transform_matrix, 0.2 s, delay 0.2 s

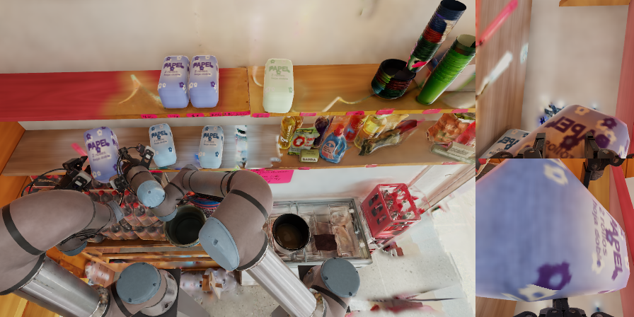R 461 446 256, 76 58 -28, 28 9 96, 0. L 416 568 261, 96 -4 -27, 27 9 96, 41. Camera -160 0 1096, 57 0 -82, -2 -100 -1
right matrix: -0.581 0.279 0.765 0.461 0.809 0.094 0.580 0.446 0.090 0.956 -0.280 0.256; gripper: 0.000
left matrix: 0.014 0.273 0.962 0.416 0.995 0.093 -0.041 0.568 -0.101 0.957 -0.270 0.261; gripper: 0.041

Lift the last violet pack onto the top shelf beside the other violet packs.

right matrix: -0.558 0.132 0.819 0.416 0.829 0.039 0.558 0.412 0.041 0.990 -0.131 0.337
left matrix: 0.081 0.127 0.989 0.381 0.996 0.036 -0.087 0.530 -0.046 0.991 -0.124 0.341
